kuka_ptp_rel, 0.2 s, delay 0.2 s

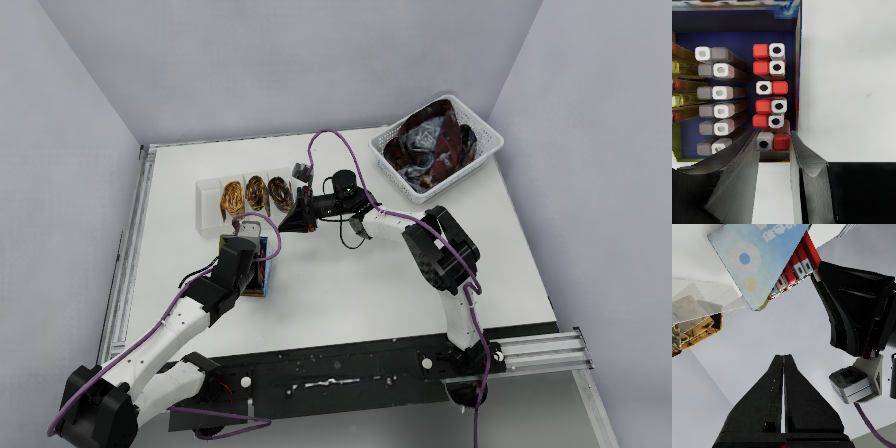R joints 34 119 74 36 -57 22, 341 104 155, -2 99 -10, -87 4 50, 0. L joints -32 62 35 -20 -15 -17, 256 187 96, 70 -13 -70, -17 -99 1, 23. Camera -128 -1 987, 48 -3 -87, -9 -100 -2

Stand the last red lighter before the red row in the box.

L: PTP_REL {A1 -0.16, A2 0.02, A3 -0.05, A4 0.00, A5 -0.10, A6 -0.12}
L: GRIP(11.5)
